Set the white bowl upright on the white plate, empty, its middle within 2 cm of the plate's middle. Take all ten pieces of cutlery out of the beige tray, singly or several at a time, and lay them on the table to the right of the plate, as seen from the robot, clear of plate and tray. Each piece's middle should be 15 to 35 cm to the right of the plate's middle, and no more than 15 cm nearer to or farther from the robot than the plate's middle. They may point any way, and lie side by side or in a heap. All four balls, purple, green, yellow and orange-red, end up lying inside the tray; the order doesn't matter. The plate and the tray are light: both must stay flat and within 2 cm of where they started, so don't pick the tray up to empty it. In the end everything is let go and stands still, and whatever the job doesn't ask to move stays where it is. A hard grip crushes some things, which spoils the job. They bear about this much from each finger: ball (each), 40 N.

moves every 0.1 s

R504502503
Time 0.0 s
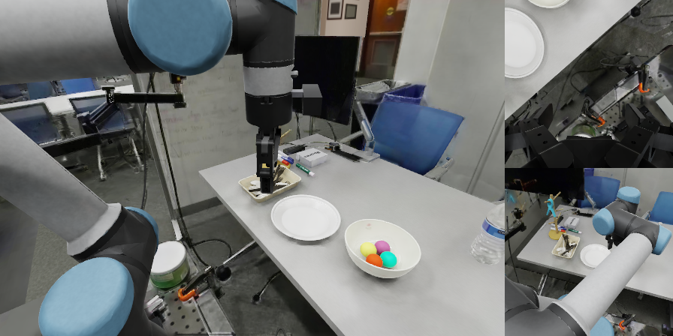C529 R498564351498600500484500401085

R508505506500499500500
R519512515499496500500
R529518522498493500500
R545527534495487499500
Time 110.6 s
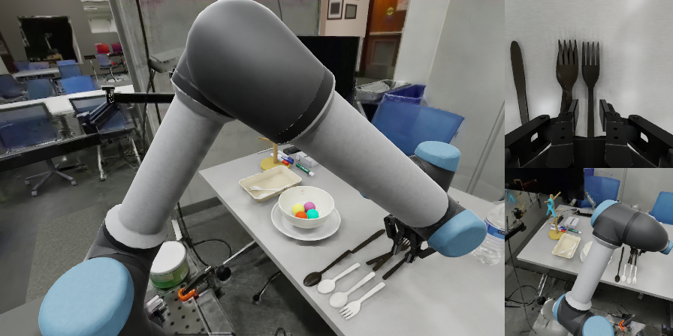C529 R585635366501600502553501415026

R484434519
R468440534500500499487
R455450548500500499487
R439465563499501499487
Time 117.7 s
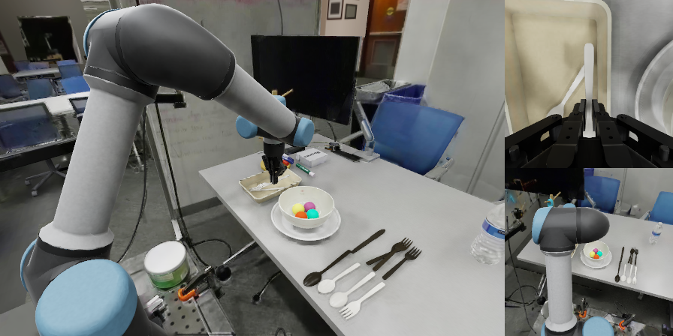C529 R508627451498600498551500414007

R523454477
R524468475500498501493
R520480480
R516487485
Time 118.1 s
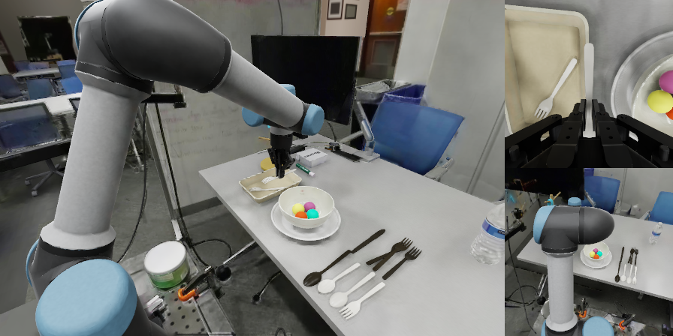C529 R514619446496600497553500415007

R510492491
R506494495
R503495497
R501496498
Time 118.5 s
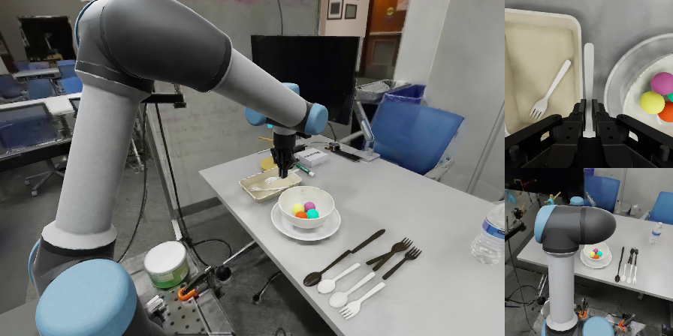C529 R515618444496600498553500415007

R501496499
R500497500
hold
hold
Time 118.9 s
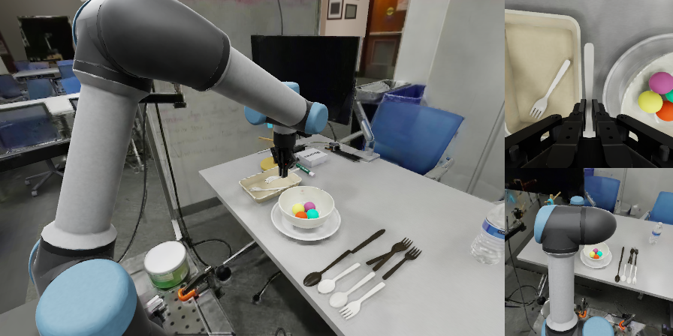C529 R516617444496600498553500415007

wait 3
R503501497
R506501493
R516501482
R525501471
R540500455
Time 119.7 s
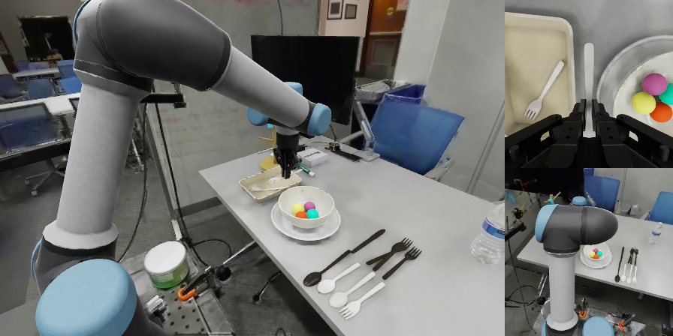C529 R519617440496600498553500415007

R551500442
R563500428
R572500418
R577500411
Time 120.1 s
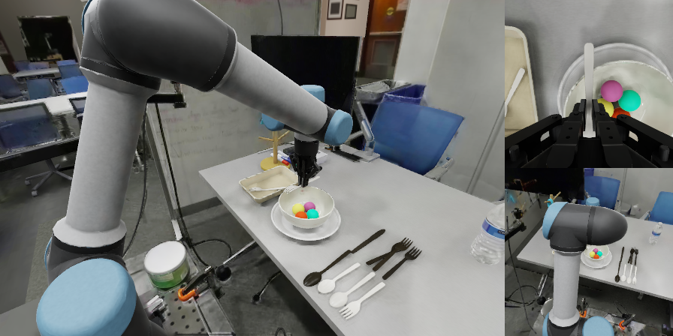C529 R533617425496600498553500415007

R581500407499500501493
R582500405
R583500404
R583500403
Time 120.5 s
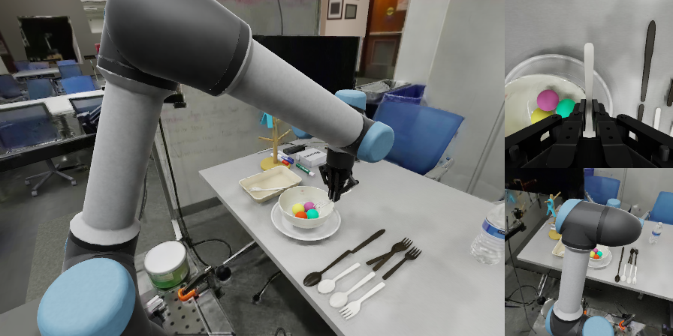C529 R550617405496600498553500415007

R584500403
R583501404
R582502405
R575505413
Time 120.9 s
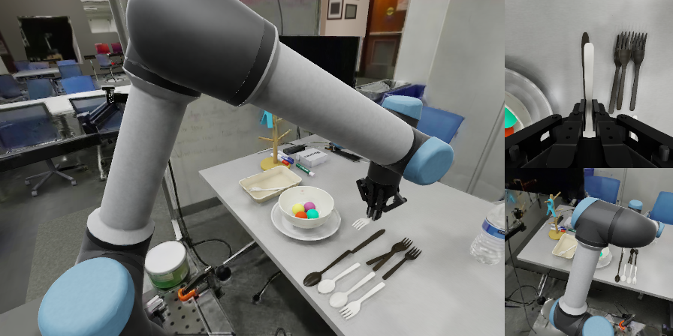C529 R572616380496600498553500415007

R568509420
R554524436
R542538449
R529552464
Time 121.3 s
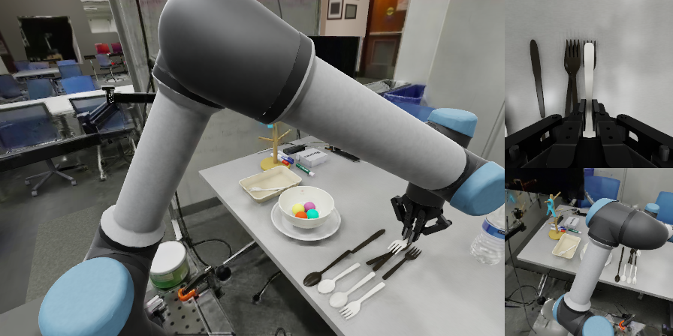C529 R586621364496600498553500415007

R519561476
R511558485
R506552491
R502539494
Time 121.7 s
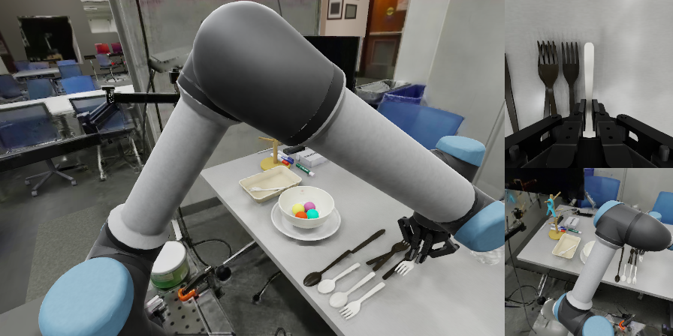C529 R589632360496600498553500415007

R501529496
R500519497500500501519
R500512498500500501519
R499508498500500501519
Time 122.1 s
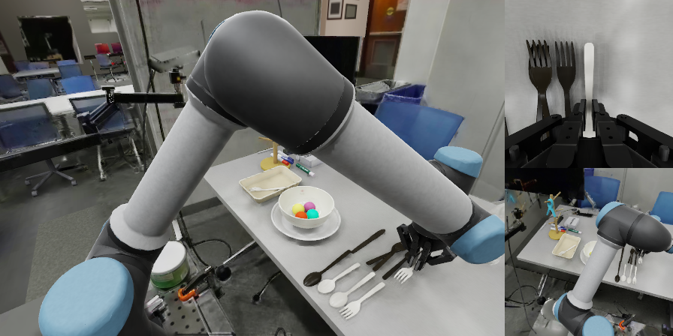C529 R590638359496600498553500415012

R499506499500500501519
R499505499500500501510
R499505499
R499504499
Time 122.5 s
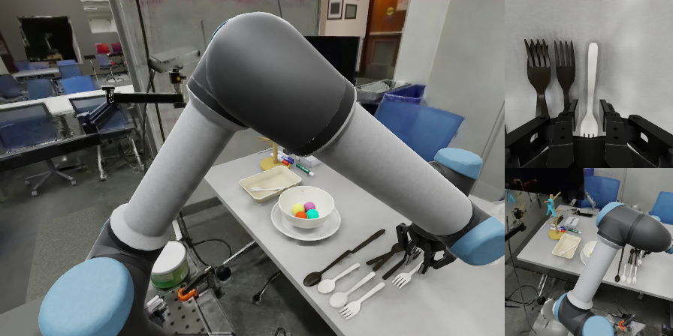C529 R589639359496600497553500415026

R499503499
hold
hold
hold
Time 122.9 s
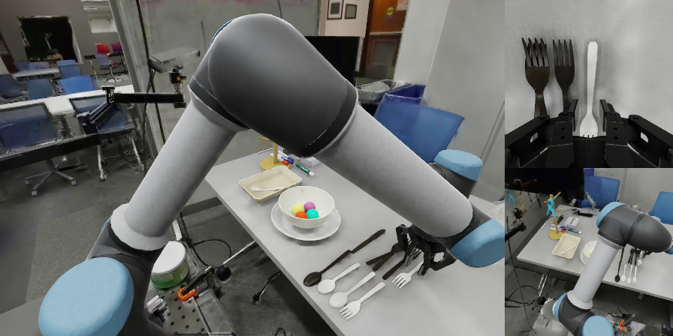C529 R589640359495600498553501415026

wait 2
R500494501
R500489501
R499474502
R499459504
R494444511
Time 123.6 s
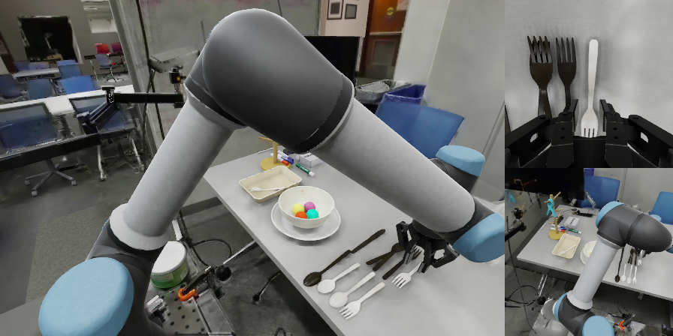C529 R589636359494600497553501415026

R488433519
R475437535500502498500
R464445549500503498500
R449461566500507498500
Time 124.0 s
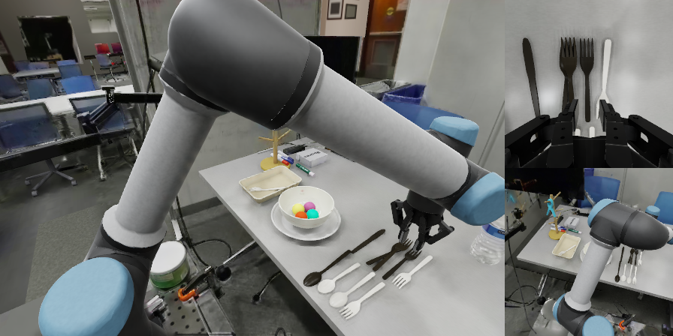C529 R584622365495600497552501414026

R437475579500509498500
R429485589500513498500
R423491595500515498500
R421494598501517498500
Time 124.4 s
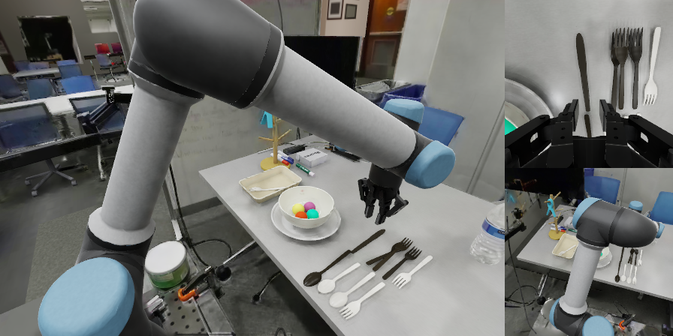C529 R568618385495600498543500410026

R419495599501519497500
R418495599501520497500
R418496599501521497500
R418496599501521497500
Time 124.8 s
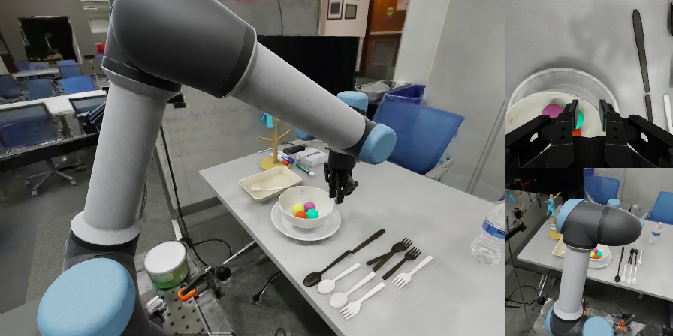C529 R549618409497600499528500404026

R418496600501521497500
R417496600501520497500
R418497600501519498500
R422499595501517498500
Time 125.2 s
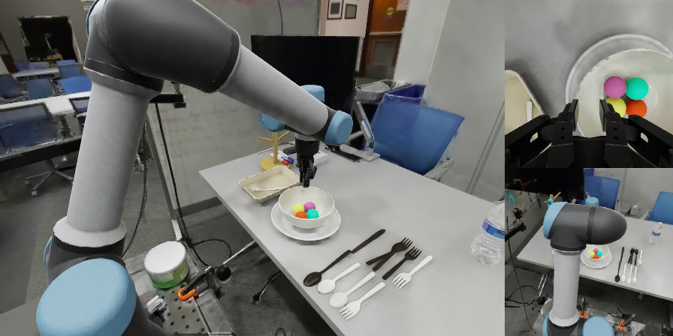C529 R530617433498600499511499401026

R426500590501515498500
R438510576501511499500
R448520564501509499500
R463526547500506499500
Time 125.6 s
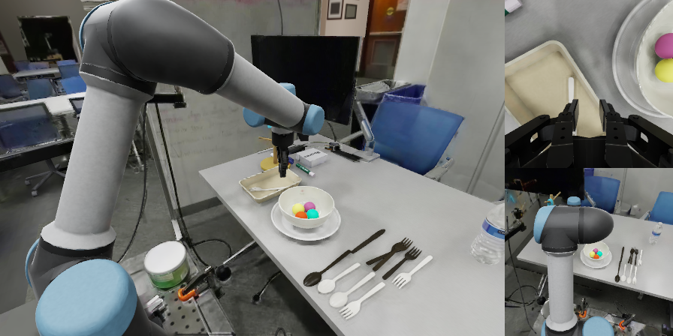C529 R514620451499600500500500400026

R474528534500504499500
R484523522
R491517515
R495510509
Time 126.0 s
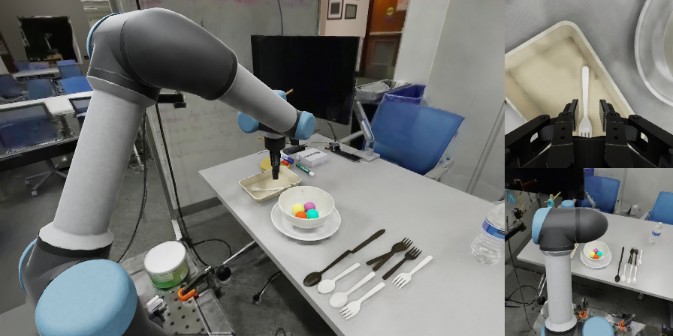C529 R510626457499600500498500400026

R498505506
R499501505
R499500504
R500499503
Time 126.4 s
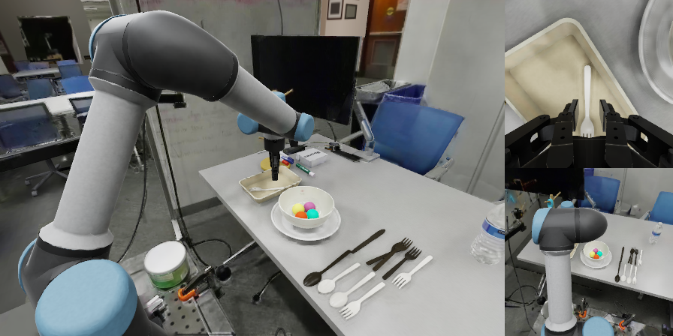C529 R509627458500600500497500400026

R500499503
R500499502
hold
hold
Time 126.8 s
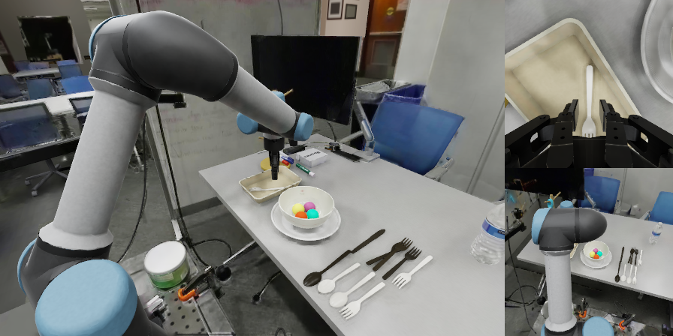C529 R509627459500600500498500400026

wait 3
R503503499
R506506499
R511513498
R516519497
R515521497
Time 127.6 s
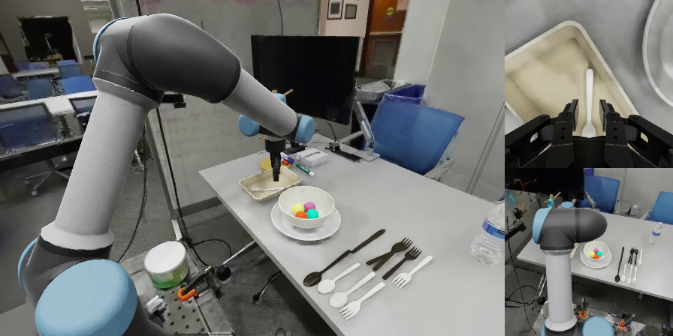C529 R511629459500600500498500400026

R513521498
R509520498
R506520499
R504519499
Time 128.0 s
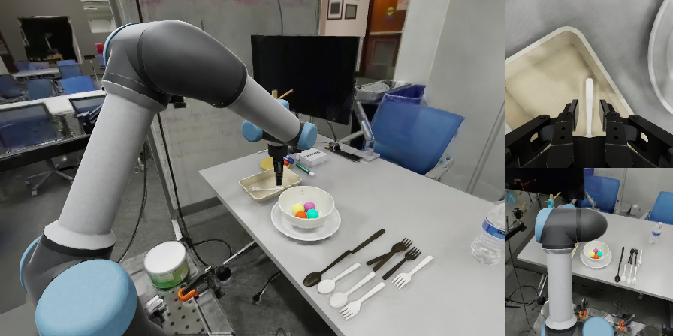C529 R513634459500600500498500400026

R503520498
R502520498
R501520498
R500516498
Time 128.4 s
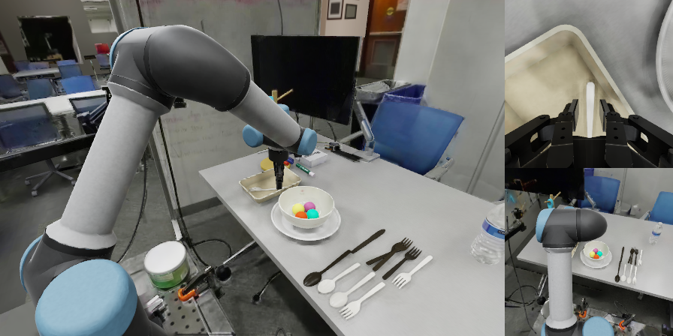C529 R513638459500600500498500400026

R499513499
R499509498
R499506498
R499504498
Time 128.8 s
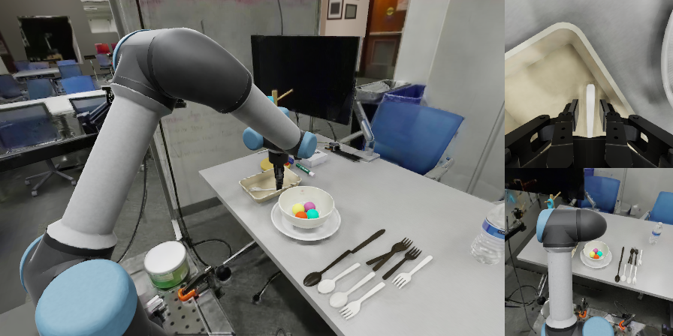C529 R513640459500600500498500400026

R499503498
R499503498
R499502499
R499502499
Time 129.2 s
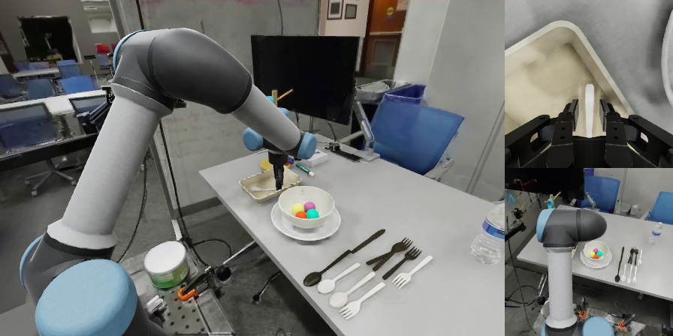C529 R513641459500600500498500400026

hold
hold
hold
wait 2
R501499500500500500474
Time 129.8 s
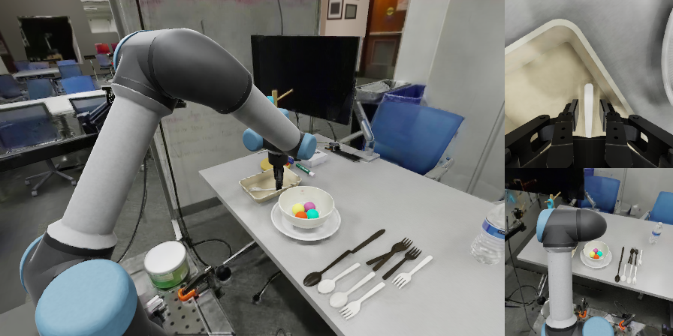C529 R513641458500600500498500400026

R501499500500500500474
R501499500500500500474
hold
R501499500500500500487
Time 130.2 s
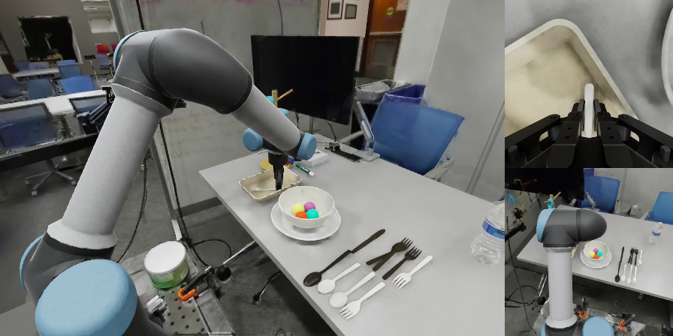C529 R513641458500600500498500400010

R501499500500500500491
R501495501500500500491
R500491501500500500491
R500479500
R500468500
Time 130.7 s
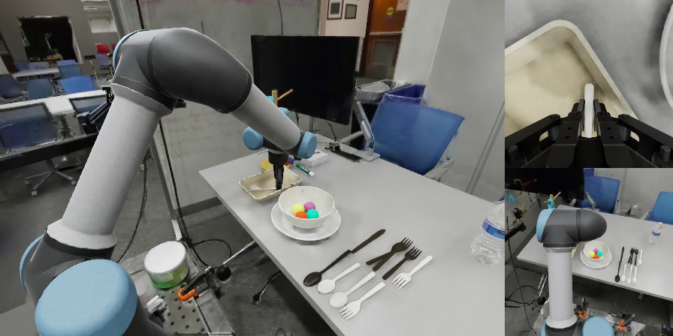C529 R513640458500600499498499400010

R499453498501489500491
R499441496501479500491
R501438489501468501491
R502438481500460501491
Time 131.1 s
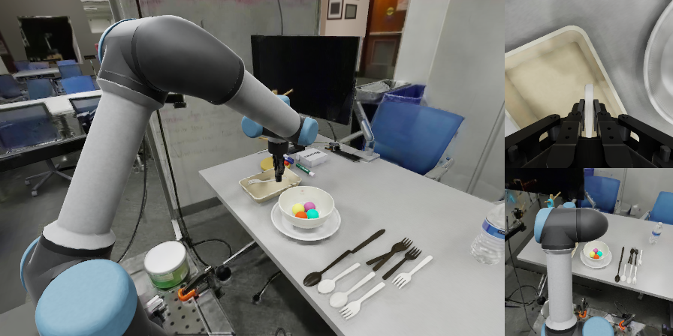C529 R513628457499600499512500401010

R505450471500458501491
R508462462500459501491
R508476462500468501491
R507486465500476501491
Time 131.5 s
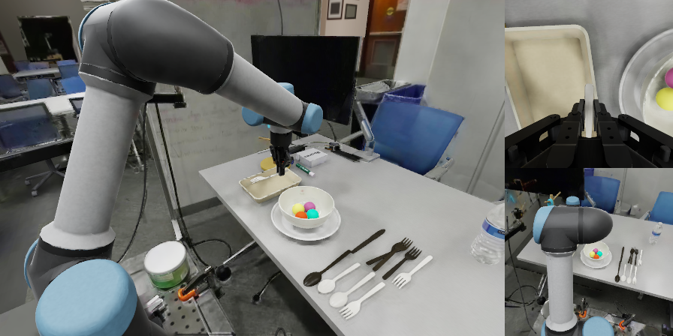C529 R514618449498600499543500410010

R505492473500485500491
R504495481500491500491
R502497488500495500491
R501497493
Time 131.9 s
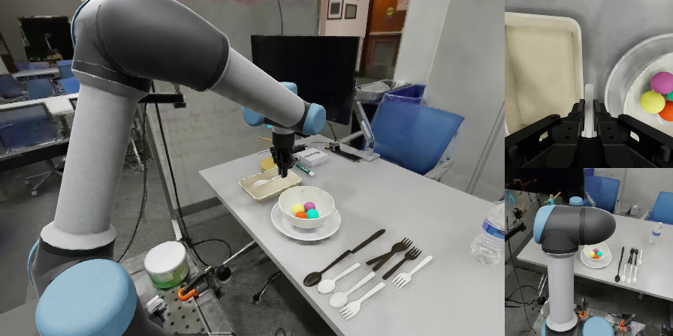C529 R515617444498600499552500415010

R501498496
R500498498
R500498499
R500498499
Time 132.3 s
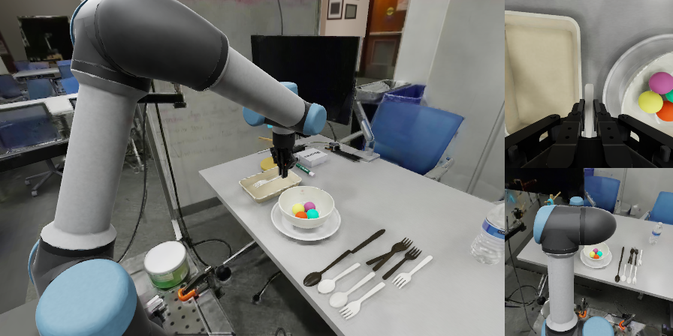C529 R515617444498600499553500415010

hold
hold
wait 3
R502501496
R505501491
